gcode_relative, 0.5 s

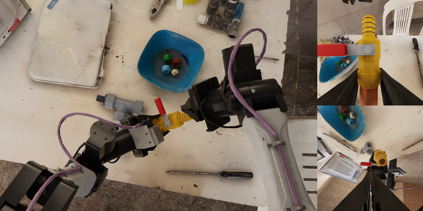R 339 -17 203, 0 60 -80, -81 -47 -34, 2. L 311 35 93, 58 -75 -32, -81 -52 -25, 40. Camera 142 12 990, 23 4 -97, 17 -99 0

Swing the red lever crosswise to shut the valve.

T1 G91 G1 X-2.8 Y-14.0 Z-8.0 A2.3 B3.4 C2.0 S1.4
T2 G91 G1 X-0.4 Y0.2 Z-0.4 A0.0 B0.2 C-0.3 S0.0
